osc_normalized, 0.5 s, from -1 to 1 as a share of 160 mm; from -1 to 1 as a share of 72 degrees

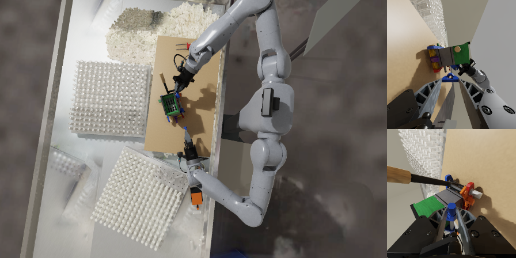R 454 -90 187, 43 64 -63, -65 -26 -71, 16. L 376 131 177, 33 -94 -12, -11 -16 98, 35. Camera 334 175 1167, 1 -7 -100, -99 -10 0

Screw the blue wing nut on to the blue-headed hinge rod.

[0.000, 0.000, 0.000, 0.000, 0.000, 0.000, 1.00, 0.058, -0.252, 0.052, -0.151, 0.196, 0.058, 1.00]
